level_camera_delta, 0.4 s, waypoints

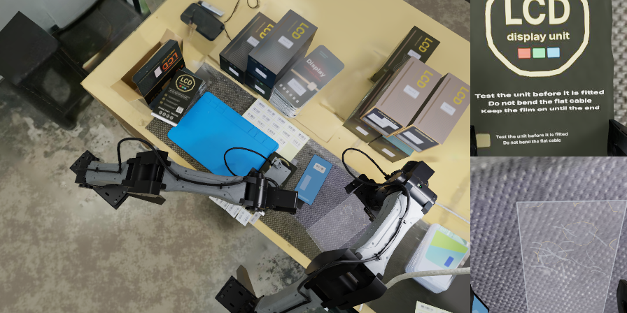R 383 842 63, -1 100 -2, 59 -1 -81, 98. L 112 890 123, 25 92 31, 80 -2 -60, 85. Camera 924, 1 97 24, 100 -1 0

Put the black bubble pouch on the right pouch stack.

R500500500500500500501 L498501505503499502495
